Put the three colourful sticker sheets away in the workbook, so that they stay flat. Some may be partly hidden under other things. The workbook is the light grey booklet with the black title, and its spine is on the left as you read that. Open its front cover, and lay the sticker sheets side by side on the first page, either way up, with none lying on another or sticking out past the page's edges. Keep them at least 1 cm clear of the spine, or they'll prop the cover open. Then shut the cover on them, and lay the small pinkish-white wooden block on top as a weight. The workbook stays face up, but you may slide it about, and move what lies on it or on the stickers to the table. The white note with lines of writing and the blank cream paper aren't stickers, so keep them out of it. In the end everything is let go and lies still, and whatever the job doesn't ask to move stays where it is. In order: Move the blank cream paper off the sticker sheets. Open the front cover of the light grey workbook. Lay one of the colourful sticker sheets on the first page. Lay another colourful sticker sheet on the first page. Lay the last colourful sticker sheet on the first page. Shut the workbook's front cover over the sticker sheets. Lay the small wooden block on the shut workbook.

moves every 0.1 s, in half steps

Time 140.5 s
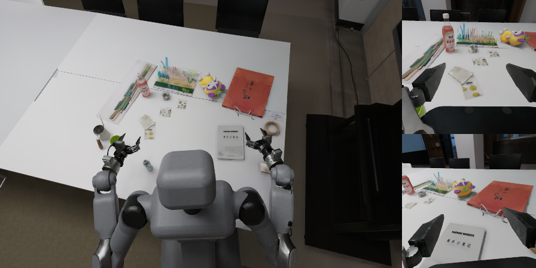C562 R562759393467528590594504534089e575772237 L395759392527520594596502472088e387771235

R489530480494508499495 L500524527485488497500
R479562460489516498495 L498550554472478494500
R457590436484520502491e444446404 L514560579463474492500e348434608
R450604425480524502493e446424395 L510582590453466492500e323406662
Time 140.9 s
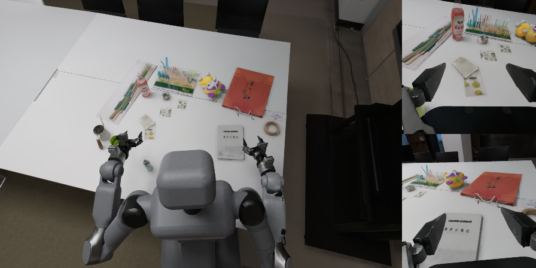C562 R559771385480535592598504520081e566767226 L394768403513535593599492489088e374768250

R444618416478524501489 L502608600441460495500e347412725
R443616419478524503492 L497624607433454494500e406448769
R441616419479526505489e461436443 L486628614427448496500e467476790
R443612420479526505493e481444459 L483626618426448498500e527496793
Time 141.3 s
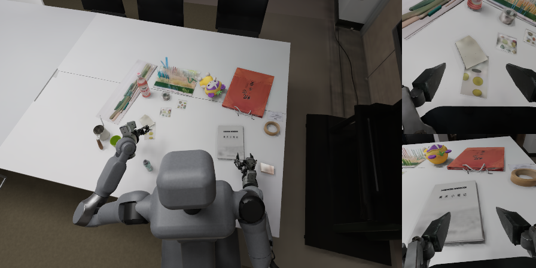C562 R552794370500547588600503498069e555755211 L394788420496565576597485519088e361762287

R441604429479518505492 L487614624428450498500e573500783
R452588441482516504494 L495600626434452496500e594474758
R472548467491510504500e518492500 L495570606452462496500e565432690
R485520487e556494510 L482558576464470496500
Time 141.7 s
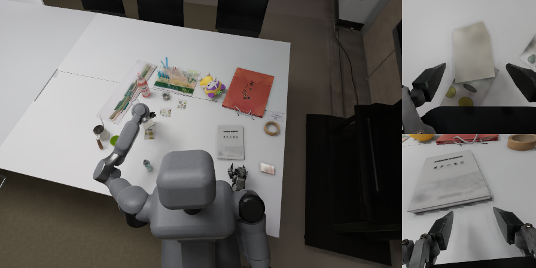C562 R545807360508556583599505487062e552751208 L394808440483590540587494550088e374757331

R492502500 L477534536480482500500
R496500501 L488514509494494501500e504480520
L494504499
hold
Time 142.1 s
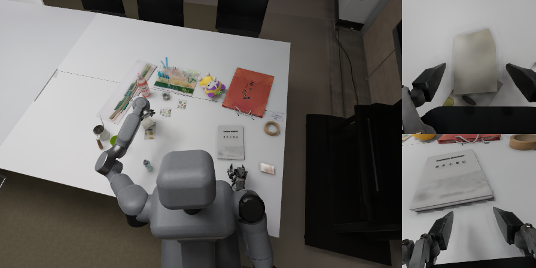C562 R544807360507556583599504488062e557751209 L392811443480592535584498554088e376752338

hold
hold
L500506502
L500512502
L496514501498498500500e487478505
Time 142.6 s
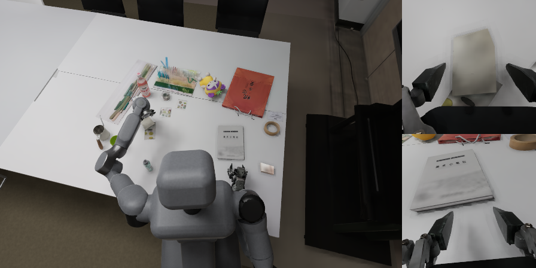C562 R544807360507556583599504488062e557751209 L393812443481592535584497554088e376751338

L498516498e483470506
L490512500
L494512499
L496514501e488478503
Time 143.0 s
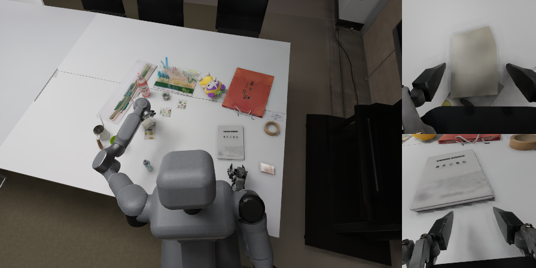C562 R544807360507556583599504488062e557751209 L393814444481592534584497555088e374748338

L496516501e484470503
L489510498
L493512497
L498516498
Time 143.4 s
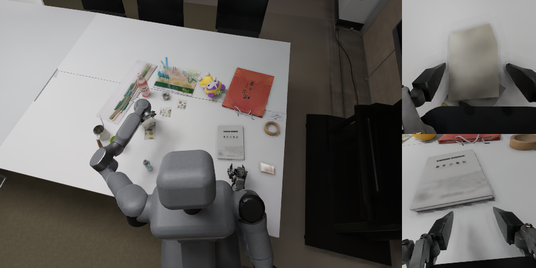C562 R544807360507556583599504488062e557751209 L392817444481592534584497555088e373744339

L496514499e489470505
L498514498e487462507
L488510501
L491512498
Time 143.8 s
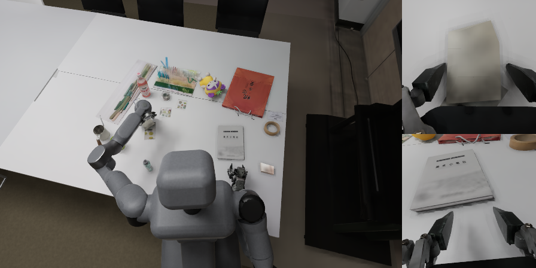C562 R544807360507556583599504488062e557751209 L393819444481592534584497555089e371740340

L500500500
hold
hold
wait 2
R501512514 L498498498500500500488
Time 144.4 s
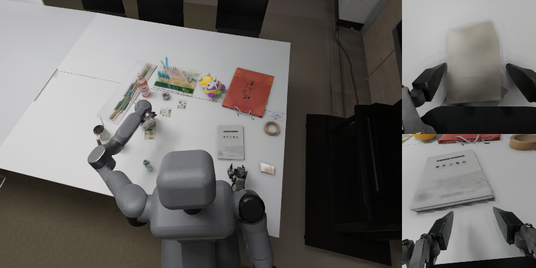C562 R544808361507556583599505488062e557752210 L393819444480592534584497555087e371740340

R502522526 L495496497500500500488
R503528532e542542540 L496498499500500500480
R504528534e553540544 L498500498500500500486e488472503
R497520533 L500502498500500498491e488466503
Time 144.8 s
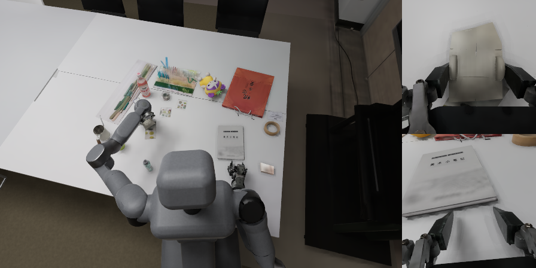C562 R545813367508556583599504488062e563759217 L392818444481592534583497555071e370737340

R499514531502498498500 L495504497500502500495
R500504527502498500500e523524530 L495486497500502500495
R499498523501498504500e531518528 L495468497500500500495
R499486521502498508500 L460466523500500500505e494462508
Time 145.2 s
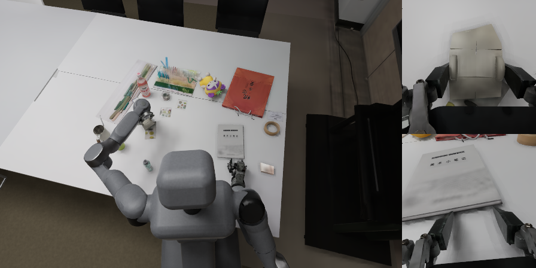C562 R545814371506555583599507489062e567763222 L391815444481592534584497554071e369734340

R500480518502498510500 L425474548e499458513
R500474518503496512500 L402492548
R500474518503492514500e535490511 L415506542
R500478518503480512500e563474515 L454524523
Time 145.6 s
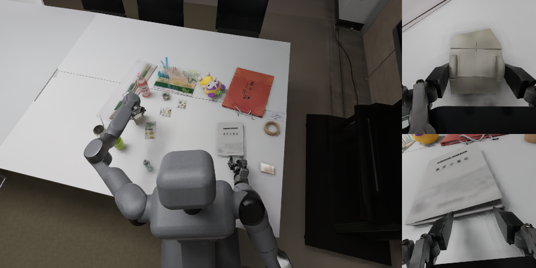C562 R544810375495555584598517494062e572762224 L376814452481592534584497554071e371730343

R502482516502470508500 L477534509
R507490515501464504500 L496524501
R507494515500458502500 L500508500e497482503
R514500507500474498500 Le494480501
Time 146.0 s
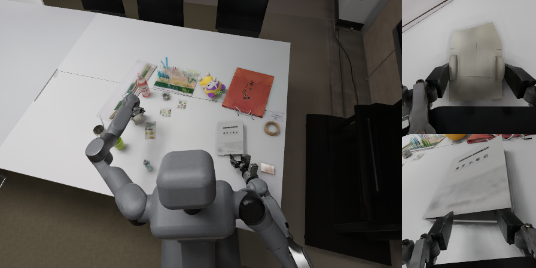C562 R543808378471553580595522520062e586755229 L375818453481592534584497555071e372730344

R517502502499494496500e525482509
R502504498
R500504498
R499502496
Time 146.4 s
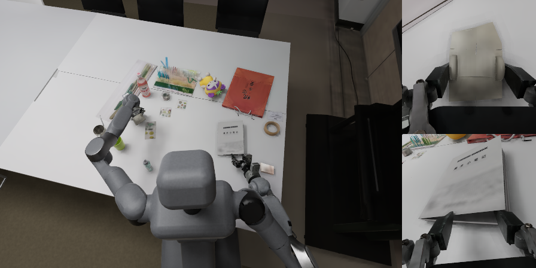C562 R544808378471553579595521521062e589754230 L375818453481592534584497554071e372729344

hold
hold
hold
hold
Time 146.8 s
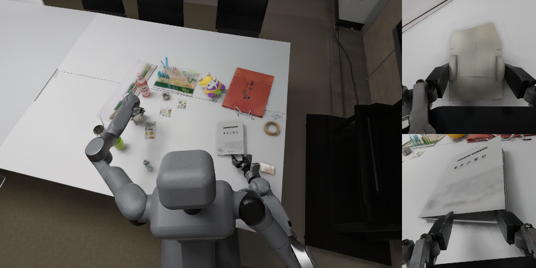C562 R544808378471554579595521521062e590753231 L375818453481592534584497554071e372729344

R484478500490492490500 L498500498502500500514
R467456499482482482500 L498500498502500500508
R457428510477474479500e607474622 L498494498500500500513
R459430509468472476500e668396700 L500484502500500500508
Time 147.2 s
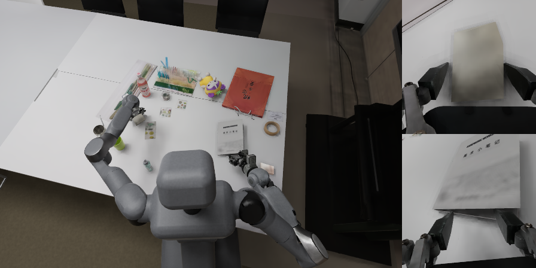C562 R538802376468571563594517528062e602750246 L374817453481592534584497555083e370728343

R459430517467474471489 L505456497500504500506e487466497
R458438514460482468489e607332794 L512434491502506500500e477456491
R458442515464500467481e534434779 L540446460502528502500
R469440519464520465486e474512778 L576476428502548502500
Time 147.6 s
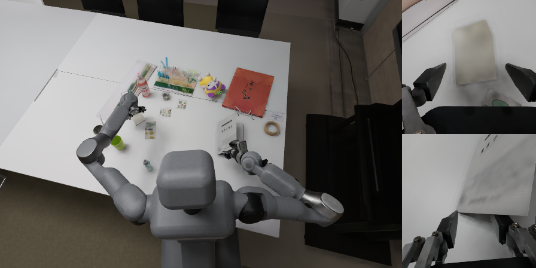C562 R528795378470582548594516532045e619736283 L379808447485592537590497544087e365722339

R464438520466538467476e448500799 L598494408500556500500
R445432520470546468482e431414835 L606496407500560500500
R437436512477552468472e414324847 L588496419500550500500
R444444504480560466480e387258847 L574498428500540498500
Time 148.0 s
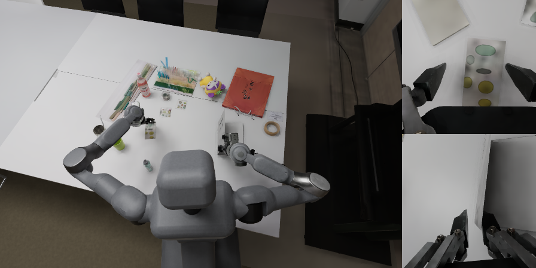C562 R516789383473584546596523515015e614738308 L398808431500592539600497508087e356719328

R481458496483552459481e399258789 L539494463500522500500
R516468490486542456490e413270726 L510496488500508502500
R551472497492536455500e433294660
R565476508499528459500e453338601
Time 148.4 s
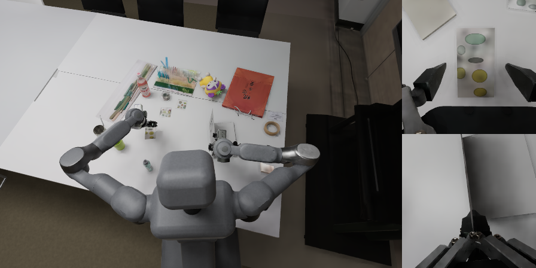C562 R511787381489590541599513498001e606722335 L401808428502592539600498501087e355715327

R556480512504516472500e472398547
R520486514504502491500
R501496506
R499496504
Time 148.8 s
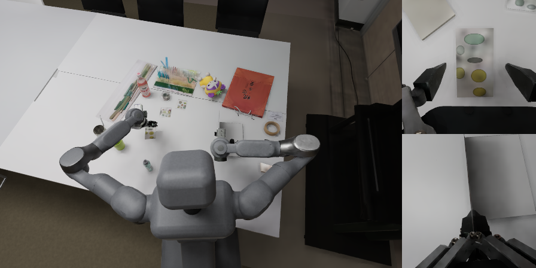C562 R516785382498591542600505494001e603711341 L401807428502592540600497501087e355715327

R501496504
R501496504
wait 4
R477502505500492500500
R453504509500484500500
R439506510500478500500
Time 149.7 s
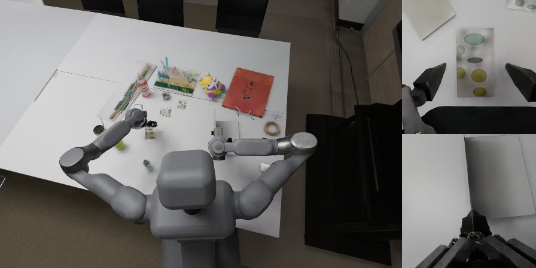C562 R510785384495590543600505501001e600710344 L401807428502592540600497501087e355715327

R443510509500478500500e465470536 Le503470505
R443514511500478500500e465464535 Le504464507
R448512514502478498500
R446514514500478498500
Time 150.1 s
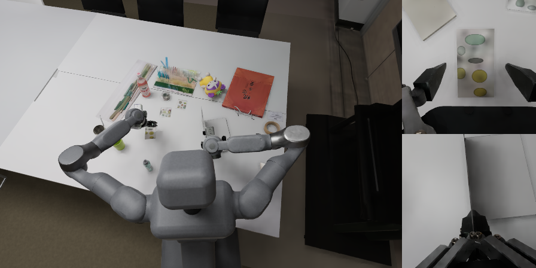C562 R498787386488590541598505517001e593706350 L401807428502592540600498501087e355711327

R445514512500478500500
R445516512500480500500e465486526 Le506462509
R447518512500480498500e463482527 Le506458509
R472508510500488498514 L494498499
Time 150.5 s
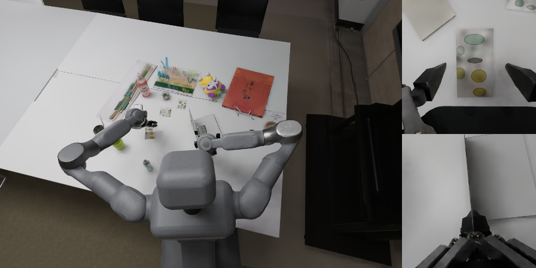C562 R488790389482590540595505531002e587704355 L401807428502592540600498501087e356707328

R492504502500496500514
R500502498500500500511
R501504496
R501504496
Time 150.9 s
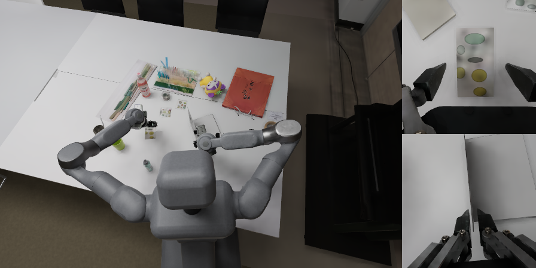C562 R487790390482590540595505532013e587704355 L401807428502592540600498501087e356707328

R501504496
R501504496
R473494481507500503514
R444486468513502505514
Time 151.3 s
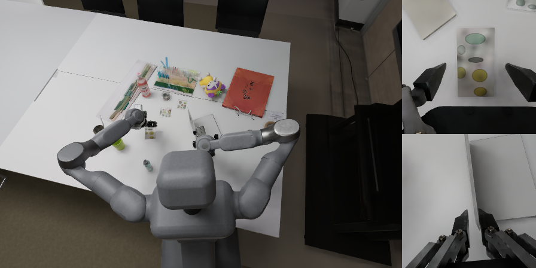C562 R485789388482588544595505530021e582704358 L401807428502592540600498501087e356706329

R422512452513504505540 L503526503500496500500
R417538449515510503536e365508565 L503552505e515498523
R434574445508518500540e351518560 L500554498498496500500e515496523
R454588457508520498536 L488536501
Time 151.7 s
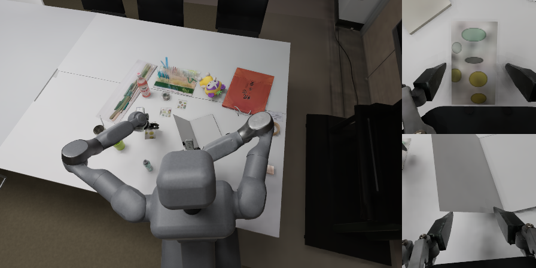C562 R471796380485582555598505519069e559708368 L402815428501592540600497504087e358707332

R467588472502514498524 L493522504500498500495
R473584479496506499512 L496520501500500500495
R486566491496506499500e452520507 L496512499500500502480
R491558486e458514503 L496504501500500502482e508480510
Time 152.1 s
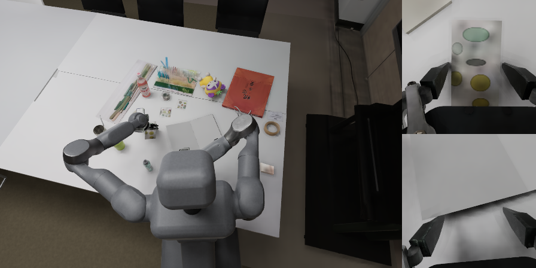C562 R466812376489584554599505513087e546716371 L402818429501591540600497504075e359707333

R501530475 L498504498498500500488e510476510
R511516457 L497506495498500500495
R509506467 L497506495498500500495
R501502487 L497506495498500500495
